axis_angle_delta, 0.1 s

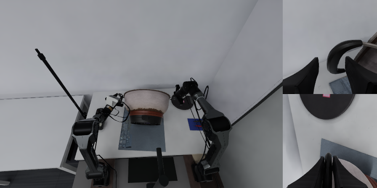R 445 -206 177, 36 14 -92, -93 -6 -37, 12. L 487 212 169, 89 -45 -10, -45 -89 -3, 42. Camera -122 44 891, 65 0 -76, -3 -100 -2

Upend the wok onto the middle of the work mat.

right position: 0.0 0.0 0.0; gripper: 0.0
left position: 0.4 -0.5 1.4; rotation: -0.22 -0.93 -0.29 5.3; gripper: 4.2
